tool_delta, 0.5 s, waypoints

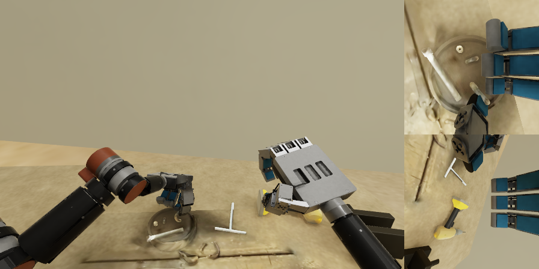R 178 303 425, 3 84 54, -28 53 -80, 29, tips -99 -65 136, -97 -107 133, -71 -123 130, -44 -138 125. L -72 491 536, -3 93 -37, -31 34 89, 0, tips -98 75 129, -83 89 116, -48 87 88, -24 102 77. Base. Camera 547, 0 35 94, 100 0 0

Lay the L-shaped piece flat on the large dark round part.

R500500500500500500502t501500500i500501500m500500500r500500500 L500505500500500500500t500500500i500500500m500500499r500500500 B500500500
